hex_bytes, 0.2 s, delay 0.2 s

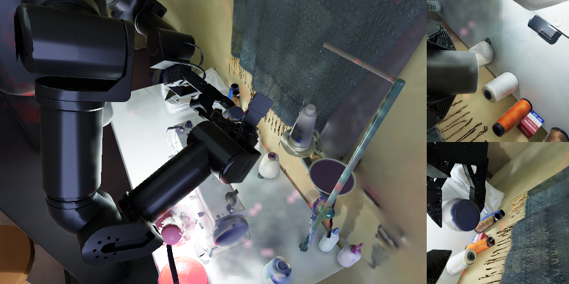R 61 635 646, 1 50 87, 86 44 -26, 95. L 62 697 707, 68 73 0, 33 -31 89, 59. Camera 910, 0 75 66, 100 0 0

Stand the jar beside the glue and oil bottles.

7F581089380C8128032207F97F97F88087FB800D2E
